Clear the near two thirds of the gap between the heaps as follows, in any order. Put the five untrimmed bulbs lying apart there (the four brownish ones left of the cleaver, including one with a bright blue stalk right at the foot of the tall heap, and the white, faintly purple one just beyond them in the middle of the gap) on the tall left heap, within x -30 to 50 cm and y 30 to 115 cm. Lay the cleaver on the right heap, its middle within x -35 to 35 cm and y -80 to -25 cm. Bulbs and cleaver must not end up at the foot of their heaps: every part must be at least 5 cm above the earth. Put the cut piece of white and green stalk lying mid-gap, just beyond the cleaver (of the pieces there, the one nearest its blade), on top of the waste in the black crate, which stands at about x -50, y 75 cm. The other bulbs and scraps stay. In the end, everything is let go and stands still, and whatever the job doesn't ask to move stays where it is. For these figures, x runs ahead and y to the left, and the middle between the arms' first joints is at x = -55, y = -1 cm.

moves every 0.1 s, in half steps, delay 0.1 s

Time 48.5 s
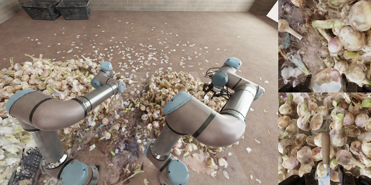C552 R633687389499600499417500556045 L443711421500600508417496555059

L345280523520482502490
L376324514516486502490
L317246486524480504490
L353300481520484504490
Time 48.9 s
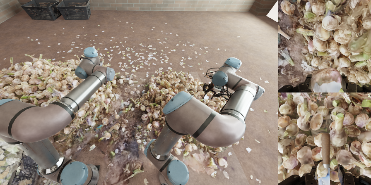C552 R633687389499600499417500556045 L425684425499599516413491548059

L381338482516486504490
L348296453520482504490
L355304443518482504490
L380338450514486503490
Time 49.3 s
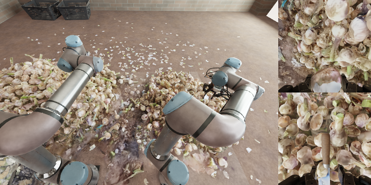C552 R633687389499600499417500556045 L408661422496597524410486541059

L415388461510490503490
L452438477506494503490
L475470487
L488486495
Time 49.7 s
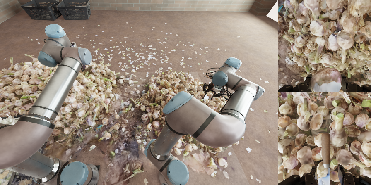C552 R633687389499600499417500556045 L396645417493596529408483536059

L494494497
hold
hold
hold
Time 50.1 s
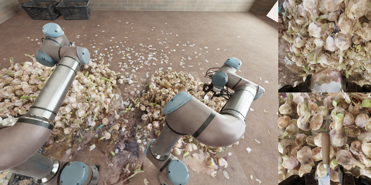C552 R633687389499600499417500556045 L395643417493595529408482535059

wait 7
L478498504500496498490
L416488514507486495490
L331472521515470489490
L243452520523456486490
L273458515521462488490
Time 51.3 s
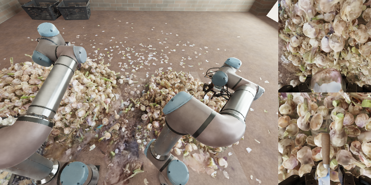C552 R633687389499600499417500556045 L386642418493595531406483530059

L237450500525456488490
L236450484525458490490
L291460483521466492490
L325466478517472494490
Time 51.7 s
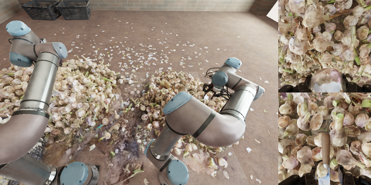C552 R633687389499600499417500556045 L356637419492592539402486511059

L387478483510482497490
L431486489506490499490
L462492494504494500490
L480494496
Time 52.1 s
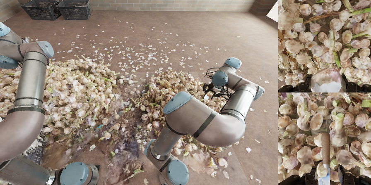C552 R633687389499600499417500556045 L339634417490590543401488501059

L490496499
L494496499
L496498500
hold
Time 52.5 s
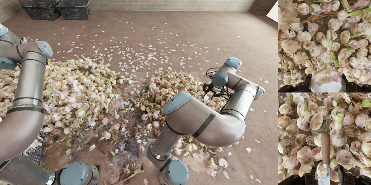C552 R633687389499600499417500556045 L338634417489589543401488500059

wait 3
L486508499500504500490
L444528492500508500490
L389552481502516502490
L343574466504522502490
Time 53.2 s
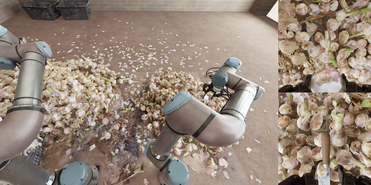C552 R633687389499600499417500556045 L335634416489589544401487501059

L322584456504524504490
L340578456504522504490
L385558464504516502490
L430536477502510502490
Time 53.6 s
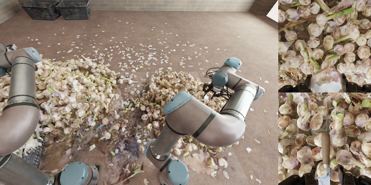C552 R633687389499600499417500556045 L316643412492589546402486510059

L463522486
L483512492
L492508497
L498506498
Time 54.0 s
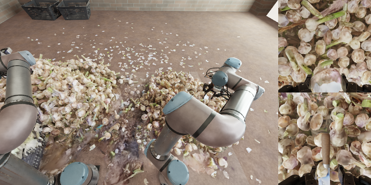C552 R633687389499600499417500556045 L309646410492588547402485513059

L500504500
hold
hold
hold
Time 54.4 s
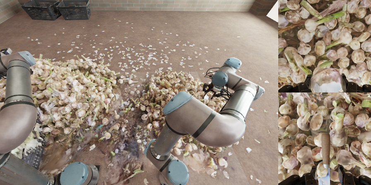C552 R633687389499600499417500556045 L309647410493588547402485513059

hold
L502522502500504502490
L504580504499516506490
L508652503501530512490
L517714496500544518490
L526738483500550520490
L526710477500544518490
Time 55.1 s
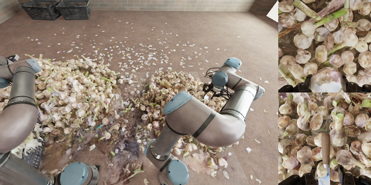C552 R633687389499600499417500556045 L310662411494588547405481523059

L522650478501532512490
L514592483501518508490
L507548491502510504490
L503522494
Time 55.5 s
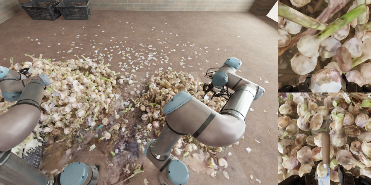C552 R633687389499600499417500556045 L313682408496588548411475537059

L500510498
L500504498
hold
hold
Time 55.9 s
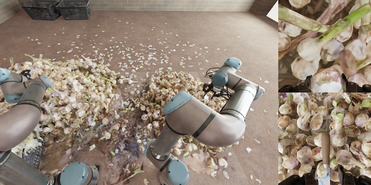C552 R633687389499600499417500556045 L313685408496587548411475539059

L500498500500500500515
L500498500500500500515
L500498500500500500515
L500498500500500500515
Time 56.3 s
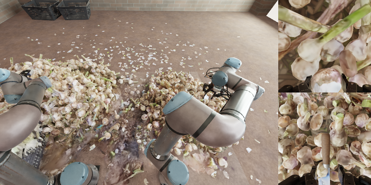C552 R633687389499600499417500556045 L313685408496587549411475539059

L500498500500500500515
hold
hold
hold
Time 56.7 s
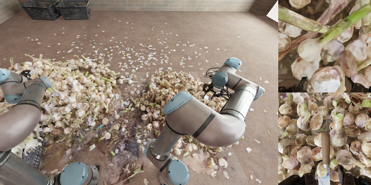C552 R633687389499600499417500556045 L313685408496587549411475539073

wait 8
L495478506500494498500
L484424515499484494500
L476352522499468488500
L474288521498456482500
L477260514500452480500
L485284505500456482500
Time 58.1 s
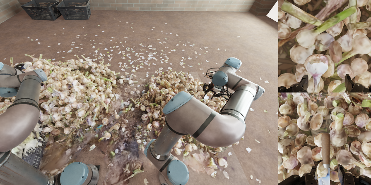C552 R633687389499600499417500556045 L310670410495588548407479529073

L494344497499470488500
L498404496499480492500
L500450496498490496500
L502476498
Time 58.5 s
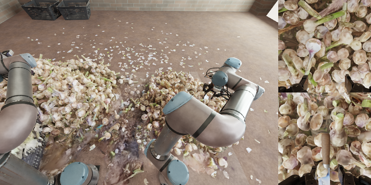C552 R633687389499600499417500556045 L309649410493588547402484515073

L502490500
L502496500
hold
hold
